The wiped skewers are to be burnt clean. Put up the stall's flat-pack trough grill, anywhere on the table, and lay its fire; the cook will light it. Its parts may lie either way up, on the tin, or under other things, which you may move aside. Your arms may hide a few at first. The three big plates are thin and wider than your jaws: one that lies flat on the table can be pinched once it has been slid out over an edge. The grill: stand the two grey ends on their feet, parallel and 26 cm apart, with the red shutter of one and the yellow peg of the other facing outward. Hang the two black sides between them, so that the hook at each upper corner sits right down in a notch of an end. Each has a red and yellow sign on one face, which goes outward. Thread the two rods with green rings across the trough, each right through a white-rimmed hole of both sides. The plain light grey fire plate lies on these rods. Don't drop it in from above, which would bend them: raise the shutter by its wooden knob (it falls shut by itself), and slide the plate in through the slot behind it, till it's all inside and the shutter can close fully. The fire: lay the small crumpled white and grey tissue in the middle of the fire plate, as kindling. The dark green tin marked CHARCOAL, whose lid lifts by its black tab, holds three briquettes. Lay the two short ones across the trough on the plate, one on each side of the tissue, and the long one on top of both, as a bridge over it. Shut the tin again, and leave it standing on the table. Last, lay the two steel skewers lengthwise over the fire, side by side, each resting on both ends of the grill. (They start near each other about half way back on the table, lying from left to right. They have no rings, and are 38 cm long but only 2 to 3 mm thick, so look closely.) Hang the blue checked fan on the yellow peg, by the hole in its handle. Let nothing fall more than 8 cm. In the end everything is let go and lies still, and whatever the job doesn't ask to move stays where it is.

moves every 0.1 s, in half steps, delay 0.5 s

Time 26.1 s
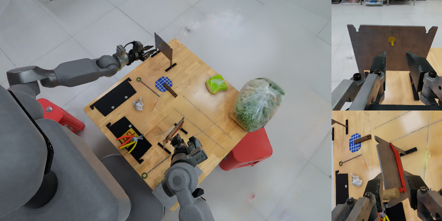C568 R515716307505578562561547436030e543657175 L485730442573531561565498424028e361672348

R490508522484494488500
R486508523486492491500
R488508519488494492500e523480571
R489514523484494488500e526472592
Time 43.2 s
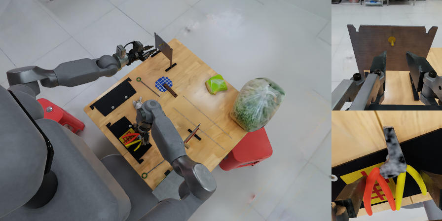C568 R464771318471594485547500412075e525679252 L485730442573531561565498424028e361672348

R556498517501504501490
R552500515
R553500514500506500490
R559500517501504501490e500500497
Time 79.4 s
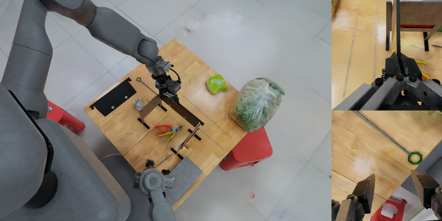C568 R477755277487595527481524405052e517683172 L516718346547577457433499426004e425589370

L500510500
L500512500
L500514500
L500510500
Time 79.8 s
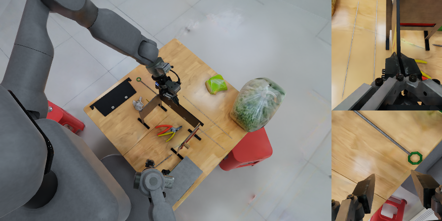C568 R477755277487595527481524405052e517683172 L516720346547577457433499426004e426590370

L500510500
L500512500
L500514500
L499510501
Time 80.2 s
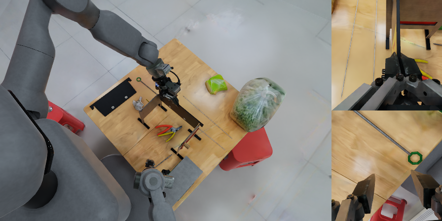C568 R477755277487595527481524405052e517683172 L516722346547577457433499426004e426591370

L499510501
L500512500
L500514500
L500510500
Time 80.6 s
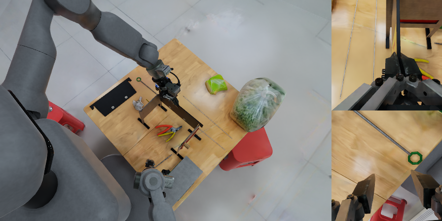C568 R477755277487595527481524405052e517683172 L516724346547577457433499426004e427593371

L501510501
L500512500e496512504
L500514500e494512505
L500508500
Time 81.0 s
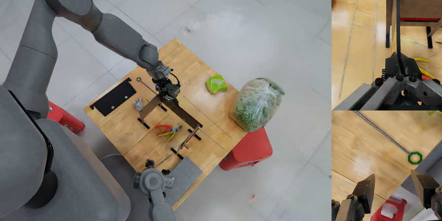C568 R477755277487595527481524405052e517683172 L516726346547577457433499426004e428594371

L501508501
L501510501
L501512501
L501508501
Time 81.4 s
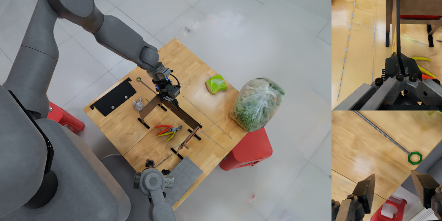C568 R477755277487595527481524405052e517683172 L516728345546577457433499426004e428596371

L501508499
L501510499
L501514499
L501508499
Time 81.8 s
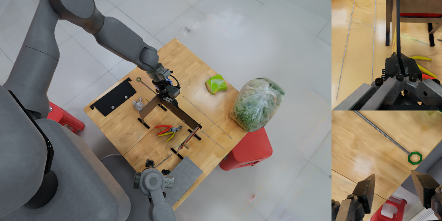C568 R477755277487595527481524405052e517683172 L515730346546577457433499426004e428598372

L501508499
L501510499
L501510499
L500512500
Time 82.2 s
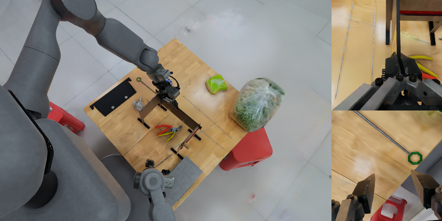C568 R477755277487595527481524405052e517683172 L515732346546577457433499426004e429599372

L501512499
L501510499
L500500500
L500500500
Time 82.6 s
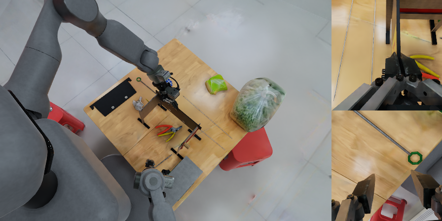C568 R477755277487595527481524405052e517683172 L515734346547577457433499426004e430601372

hold
hold
hold
hold
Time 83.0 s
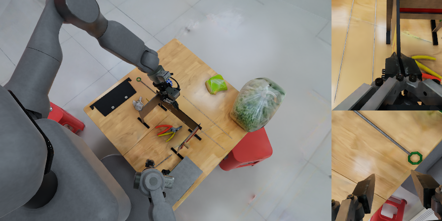C568 R477755277487595527481524405052e517683172 L516734346547577457433500426004e430601372

L500502500500500500521
L500502500500500500521
L499502499500500500518
L499502499500500500506
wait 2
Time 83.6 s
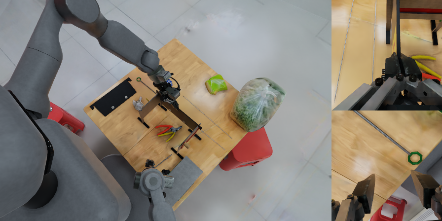C568 R477755277487595527481524405052e517683172 L516734346547577457433499426005e430601372

hold
hold
L481474515
L463446531
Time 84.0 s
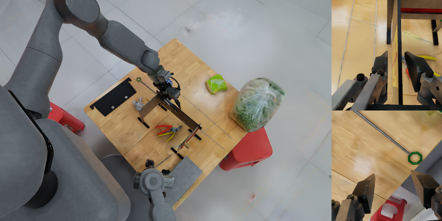C568 R477755277487595527481524405052e517683172 L516734346547577457433500426024e429600372

L446428554505500506500
L433428557508502512500
L423442564512504516510e438442491
L414460569513504521510e444452491
L413482568514504522514
L413500570514504522509
L416534565513504521509
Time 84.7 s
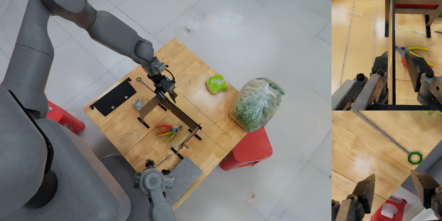C568 R477755277487595527481524405052e517683172 L509727351545579458433499426024e423594372

L424560565513504518505e499524511
L429574556510502518507e506538516
L435574550509500516506
L447562545508502515500
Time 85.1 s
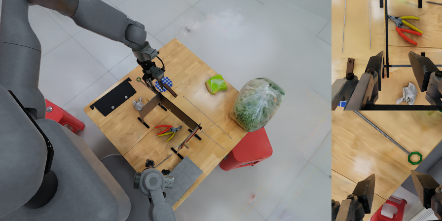C568 R477755277487595527481524405052e517683172 L490719365530589465430495429037e413584371

L454554539508502512500
L464540532505502509500
L470532524504500507500
L469536528505502509500
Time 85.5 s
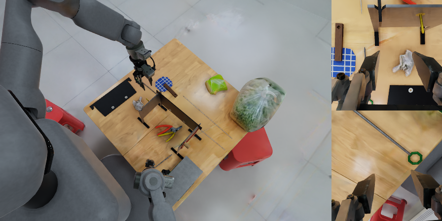C568 R477755277487595527481524405052e517683172 L477729376518594471429492431045e414587372

L463544533507502510500
L463540531508500509500e500530508
L470532527507500507500e497526508
L472536525504500507500
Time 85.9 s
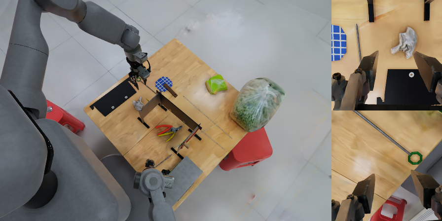C568 R477755277487595527481524405052e517683172 L467740383509596475428489431049e417593373

L466542531505502509500
L464540529505502509500
L470534527505502506500
L466538531507502507500
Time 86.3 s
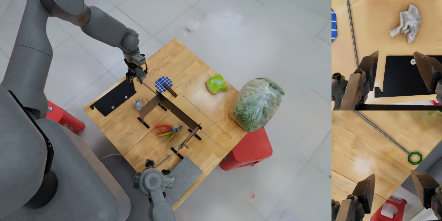C568 R477755277487595527481524405052e517683172 L459748389502598480428488432049e419598374

L459546535507502510500
L457548536508502512500
L459546535507502510500
L469534528505500509500
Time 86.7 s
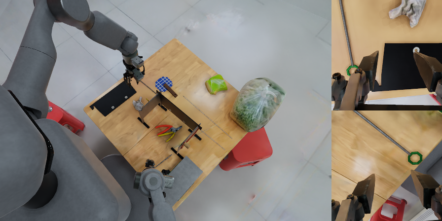C568 R477755277487595527481524405052e517683172 L453756393497598483428486432049e421604375

L476524521504500507500
L491510514e494514503
L495502507e490506504
hold
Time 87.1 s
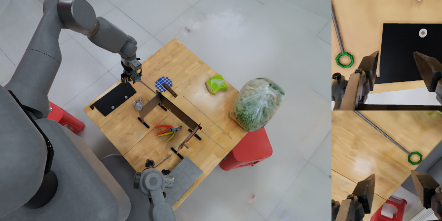C568 R477755277487595527481524405052e517683172 L446765399490599487428484433049e424611375

hold
hold
hold
hold
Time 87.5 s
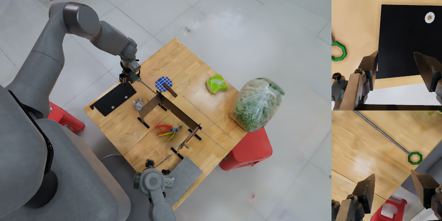C568 R477755277487595527481524405052e517683172 L442769402486598489428482433049e425616376

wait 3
L501504501
L501510501
L499514499
L502514496
L504514499
L506514497
L503512497
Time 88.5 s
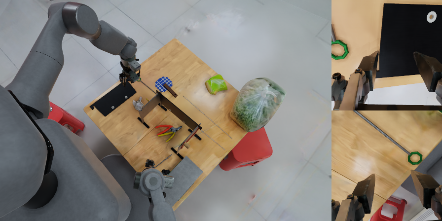C568 R477755277487595527481524405052e517683172 L442769403486598489428483433049e424616376

L503510497
L504510499
L504508496
L504508496
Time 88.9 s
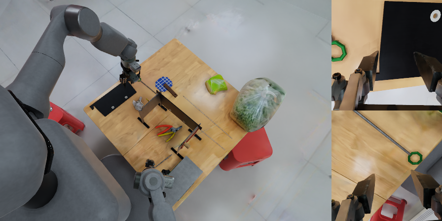C568 R477755277487595527481524405052e517683172 L442771403486598489428483433049e425618376

L504508496
L503510497
L500500500
hold
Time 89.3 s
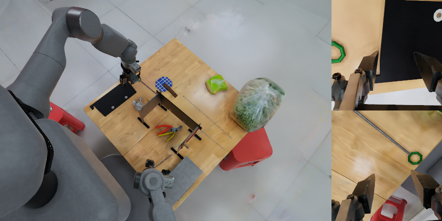C568 R477755277487595527481524405052e517683172 L441773403486598489428482433049e425620376

hold
hold
hold
hold
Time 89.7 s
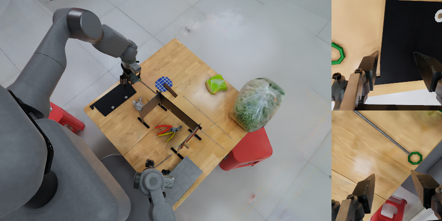C568 R477755277487595527481524405052e517683172 L442774403486598489428482433049e425621376

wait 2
L497502494
L495502488
L489502485
L485502484
L478502479
L472502474
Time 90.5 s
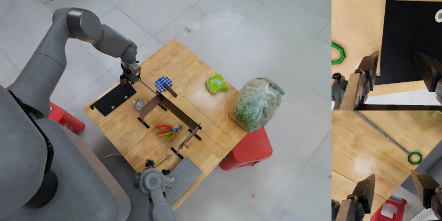C568 R477755277487595527481524405052e517683172 L442774403486598489428483433049e425621376

L469502471
L468502470
L468502470
L468502470
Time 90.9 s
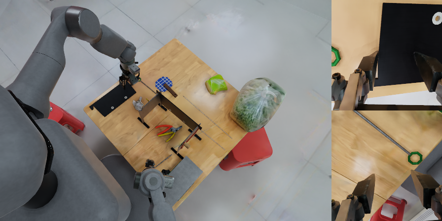C568 R477755277487595527481524405052e517683172 L441774401487599490428484433049e424619376

L469502471
L469502471
L468502470
L468502470
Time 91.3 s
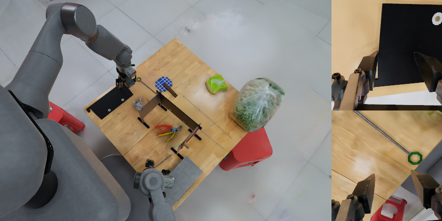C568 R477755277487595527481524405052e517683172 L436774397487599490428484433049e422617376

L468502470
L468502470e474496504
L466502468e474496504
L472502469
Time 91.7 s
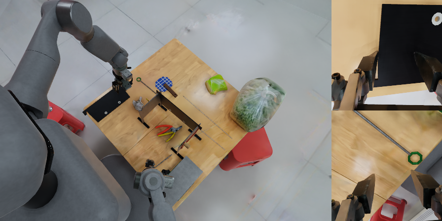C568 R477755277487595527481524405052e517683172 L432774393487599490428484433049e419615377

L480502475
L478502479
L478502482
L477500480
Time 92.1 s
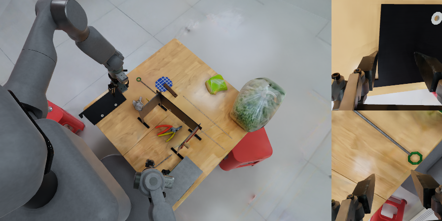C568 R477755277487595527481524405052e517683172 L426774388487599490428484433050e416613377

L481502485
L485502486
L486502488
L482502486
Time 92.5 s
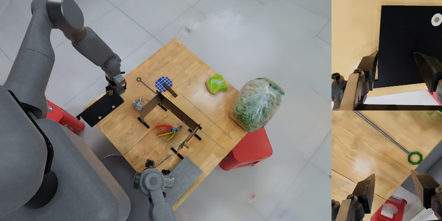C568 R477755277487595527481524405052e517683172 L423774385487599490428484433050e413612378

L481502485
L484500488
L488500489
L492502494
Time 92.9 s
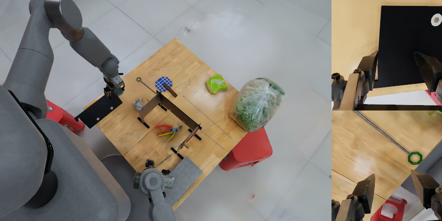C568 R477755277487595527481524405052e517683172 L421774383487599490428484433050e412612378

L494502497
L494502497
L494502497
L494502497
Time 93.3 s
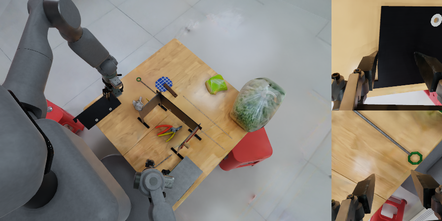C568 R477755277487595527481524405052e517683172 L420774382487599490428484433050e411611378

L496502498
L496502498
L503496506
L511490512
L503470503507500493500
L495452491515500484500
L469458463520498477495
L464472451523498471495
L458480441521498473494
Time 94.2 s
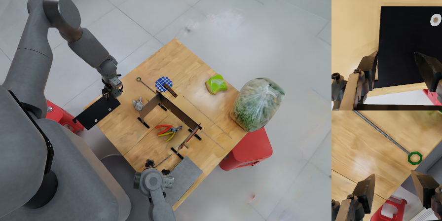C568 R477755277487595527481524405052e517683172 L419773381486598489428482433050e410610378

L459484445523500471500e389502484
L459488448523500471500e388518480
L456492448521496473500
L460492453524498473500
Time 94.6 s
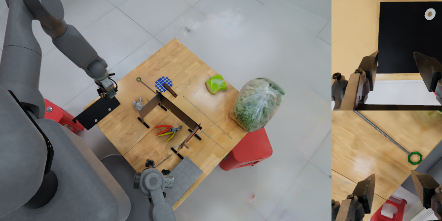C568 R477755277487595527481524405052e517683172 L416767380499600503427501432047e399603377

L456496451524498473500
L449498449523498474494
L449498455524498473494
L452498465524496476495
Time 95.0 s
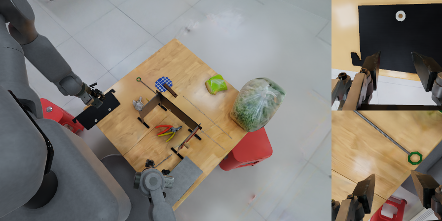C568 R477755277487595527481524405052e517683172 L408764372517597519429525434043e379603374

L452500473522496480500
L458496495521494484500e366530330
L473500497516494485500e433530393
L478498496515496487500
